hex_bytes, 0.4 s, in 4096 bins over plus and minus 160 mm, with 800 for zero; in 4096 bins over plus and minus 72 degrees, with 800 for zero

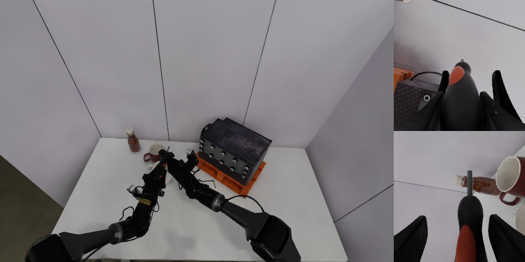R -109 674 474, -60 21 78, 33 94 0, 57. L -122 690 421, 26 -6 96, -31 -95 2, 32. Camera 901, 2 74 68, 100 -3 0

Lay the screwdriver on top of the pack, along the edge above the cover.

7FE8108078007FB7F9FFF8108068068017FF802FFF
